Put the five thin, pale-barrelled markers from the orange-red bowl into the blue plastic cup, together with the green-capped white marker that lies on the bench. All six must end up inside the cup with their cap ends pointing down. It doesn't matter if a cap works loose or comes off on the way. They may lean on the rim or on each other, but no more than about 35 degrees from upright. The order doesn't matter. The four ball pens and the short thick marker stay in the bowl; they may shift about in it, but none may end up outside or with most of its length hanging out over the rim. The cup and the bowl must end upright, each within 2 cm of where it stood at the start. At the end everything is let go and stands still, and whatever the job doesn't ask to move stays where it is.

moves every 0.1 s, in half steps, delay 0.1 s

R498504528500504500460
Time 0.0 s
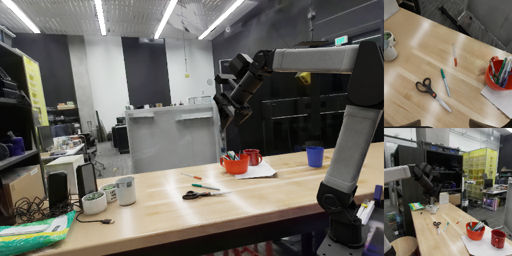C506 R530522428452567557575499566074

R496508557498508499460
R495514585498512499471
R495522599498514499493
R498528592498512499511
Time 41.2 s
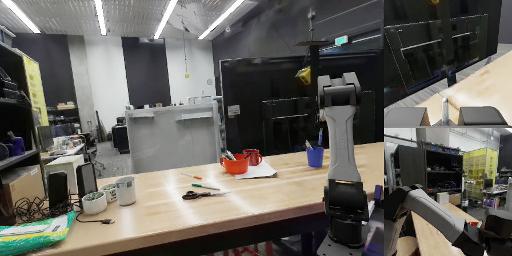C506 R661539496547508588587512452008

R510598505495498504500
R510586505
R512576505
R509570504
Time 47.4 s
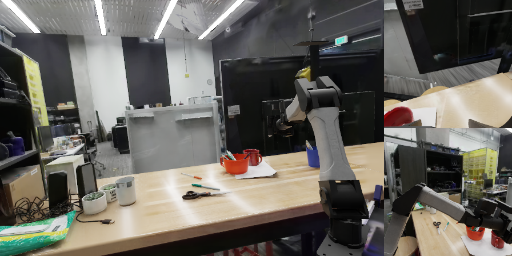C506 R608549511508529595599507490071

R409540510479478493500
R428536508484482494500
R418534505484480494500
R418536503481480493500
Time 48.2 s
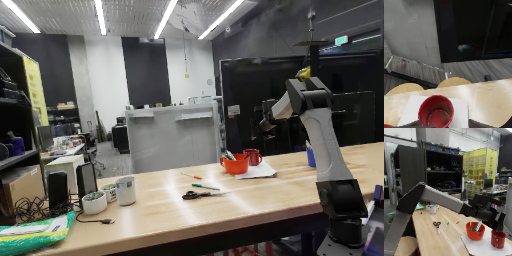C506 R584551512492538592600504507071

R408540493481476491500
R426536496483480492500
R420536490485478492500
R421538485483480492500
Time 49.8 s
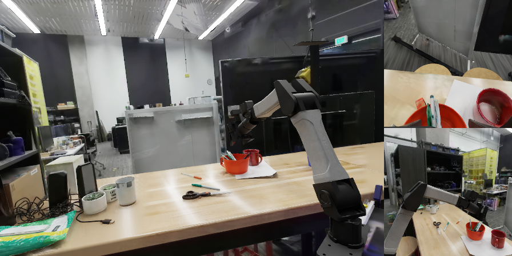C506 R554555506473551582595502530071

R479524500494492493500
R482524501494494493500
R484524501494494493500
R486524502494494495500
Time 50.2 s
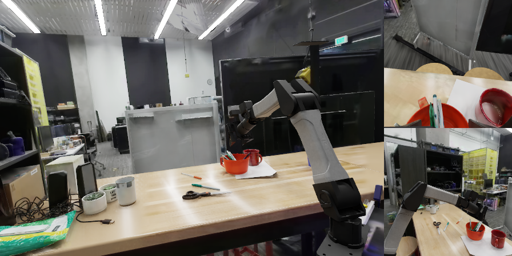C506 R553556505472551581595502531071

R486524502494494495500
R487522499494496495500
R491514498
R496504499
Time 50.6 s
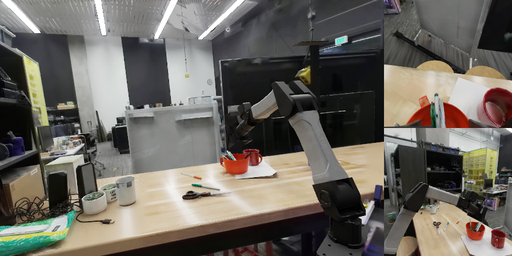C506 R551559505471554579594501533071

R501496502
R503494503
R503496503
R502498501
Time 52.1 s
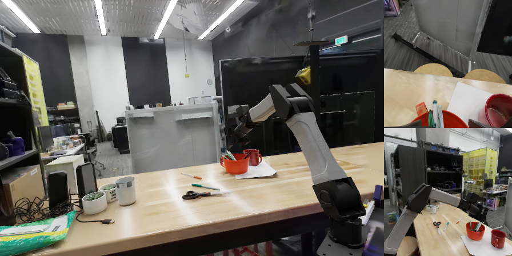C506 R550561511473550582595499531071

R489492543516510506500
R489482532514508506500
R488480537515508508500
R488488539515508508500
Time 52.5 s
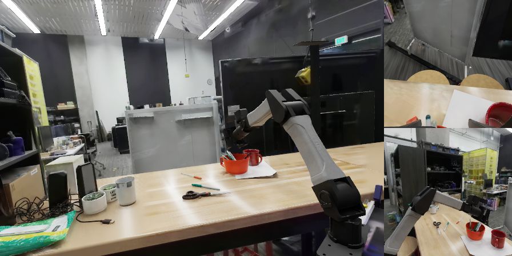C506 R550562517477545586596499527071

R490498530510506505500
R490512517506504505500
R492516507
R491512505
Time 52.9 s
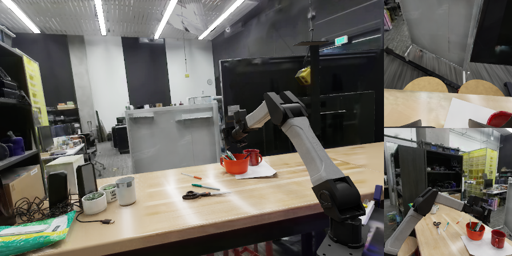C506 R550562521478540589597499524071

R492518500
R493528498
R493532496
R494536493
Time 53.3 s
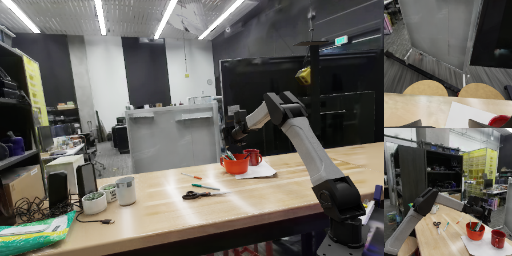C506 R550561522478538590597499524071

R494536493
R493536492
R494534493
R494532493
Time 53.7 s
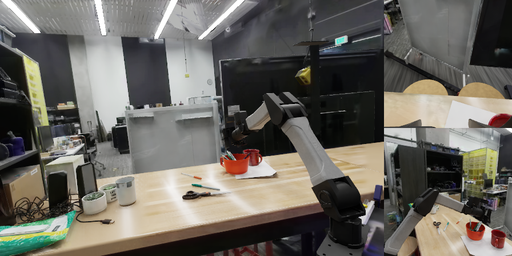C506 R550562522478537590597499524071

R492530494
R494528493
R494530493
R494530493
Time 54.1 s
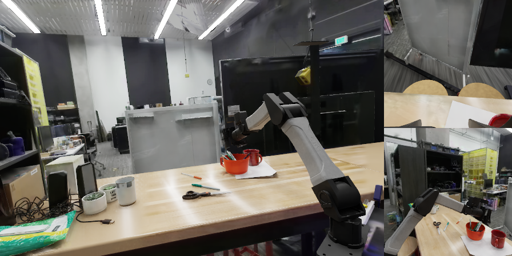C506 R550562522478537590597499524071

R494528493
R494518495
R498506499
R500496500
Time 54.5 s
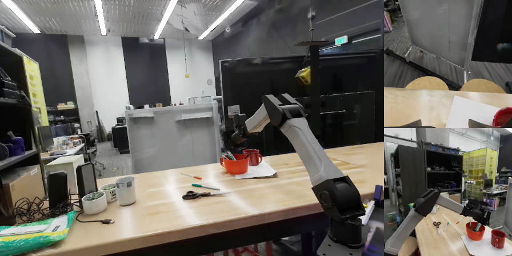C506 R549566521478540589597500524071

R502492501
R502492501
R502494501
R502494501
R502494501
R502494501
R502494501
R502494501
R500490500
R500488500
R500488500
R500488500
R500488500500500500495
R500488500500500500495
R500488500500500500489
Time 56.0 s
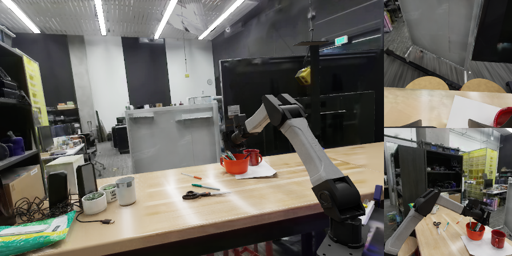C506 R548567521478540589597500524066

R500488500500500500489
R500488500502500499489
R500488500502500499489
R500488500502500499489
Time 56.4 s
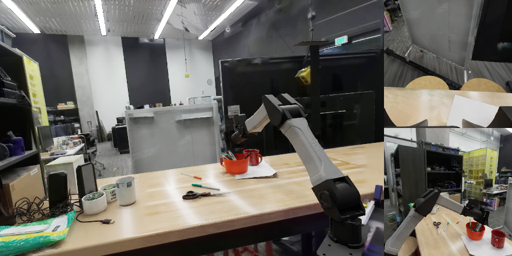C506 R548567521478540589597500524048

R501488502502500499489
R501488502502500499492
R501490502502500499489
R500492500
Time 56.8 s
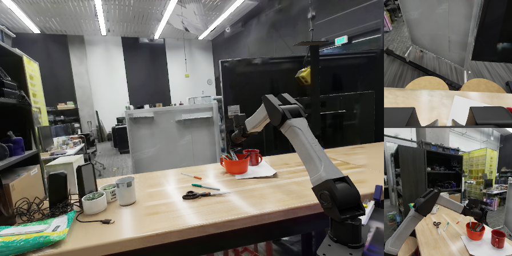C506 R548566521478540589597500524023

R500496500500500500496
R500496500500500500491
R500494500
R500494500
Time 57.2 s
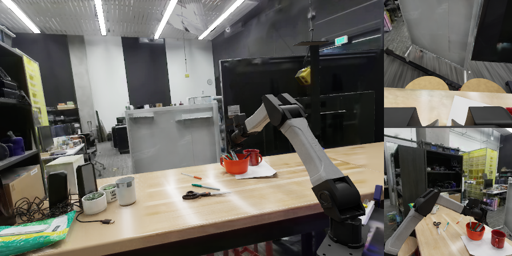C506 R548566521478540589597500524021

R500496500
hold
hold
R500490500502500499507
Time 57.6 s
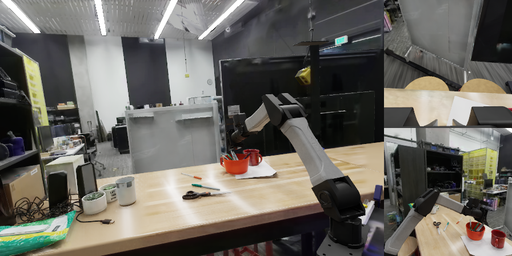C506 R549565521478540589597500524022

R499482498502500499507
R501468496500500500505
R501458496
R505464490496498499500
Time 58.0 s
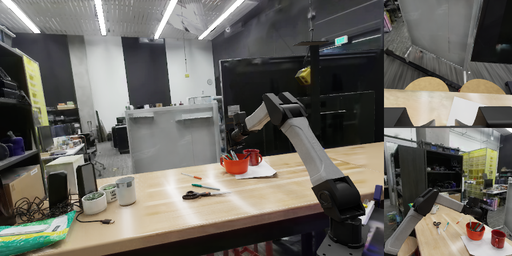C506 R549563521478540589597500524030

R510476483489498497500
R509498472482494495500
R505516467477492492500
R504526463472490491500
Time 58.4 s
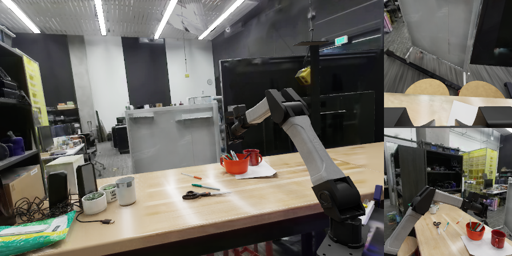C506 R549555519478541588597500524029

R503528462472490491500
R503526462473488493500
R505526461473488493500
R504524470477490494500
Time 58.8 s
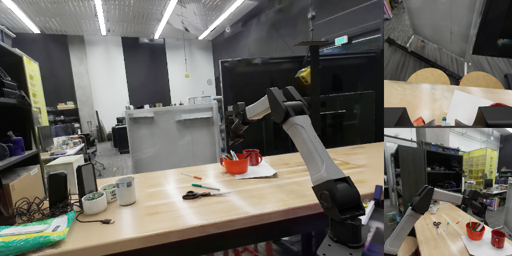C506 R549556515477551583596499527029

R505520474480492495500
R505520476482492495500
R505524474480492495500
R507526473480492495500
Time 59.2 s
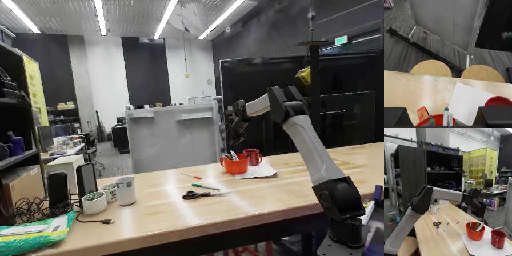C506 R549556511476558578596499529029

R505526474480492495500
R505530476480492495500
R505530482484492496500
R505532488487494499500
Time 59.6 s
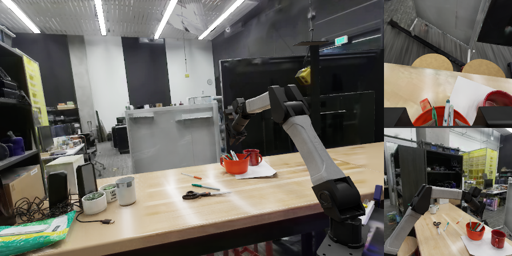C506 R550555508476563574595499531029

R504536493489496499500
R505534496491496498500
R504532499494496500500
R504532501494496500500
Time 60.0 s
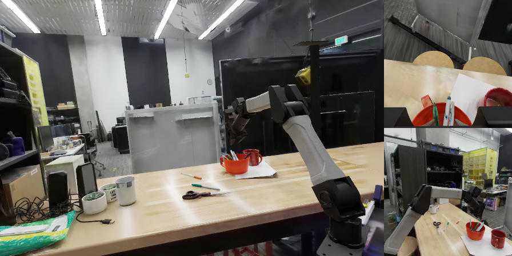C506 R550555507476564573595499532029

R504530501494498500500
R502530501494498500500
R500530500494498500500
R498528499
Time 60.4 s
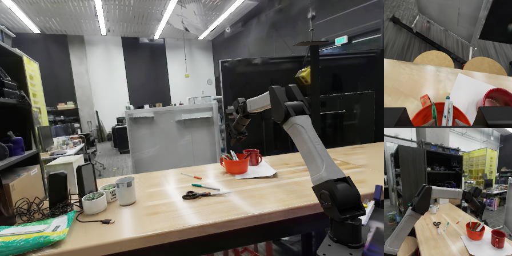C506 R550556507475565572594500533029

R498520499
R499510498
hold
hold
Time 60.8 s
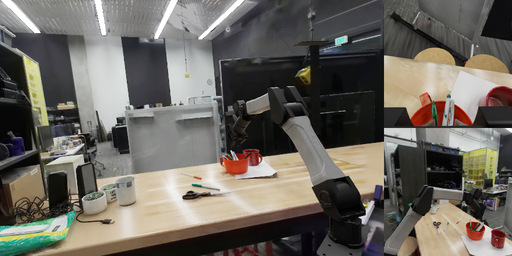C506 R550559507474566570594500534029

hold
R500512506495506497500
R499524513491510496500
R499534519486516496500
R497536520484520496500
R499522513488518495500
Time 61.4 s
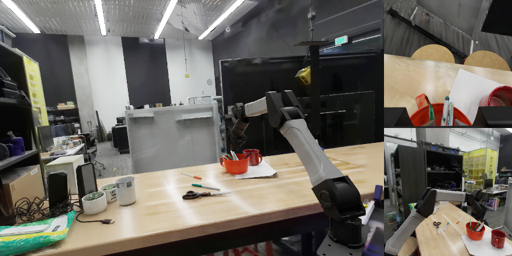C506 R550563510477570568595501532029

R502508506493516496500
R498500501493514498500
R493500506495514497500
R492506507498510499500
